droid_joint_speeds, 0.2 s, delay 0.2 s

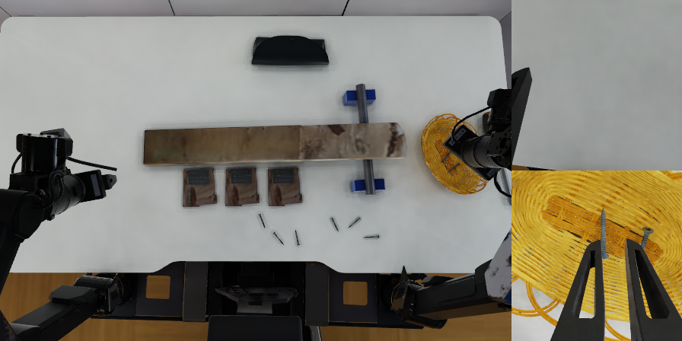R joints -13 108 -74 45 -4 26, 310 -418 63, 17 -14 -98, -64 -77 0, 15. L joints -5 84 -66 57 5 -16, 221 328 121, 25 5 -97, 21 -98 0, 94. Camera 151 2 840, 14 1 -99, 3 -100 0

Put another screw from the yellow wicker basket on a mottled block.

[0.01, 0.04, 0.17, -0.21, 0.01, 0.00, 0.86, 0.00, 0.00, 0.00, 0.00, 0.00, 0.00, 0.03]
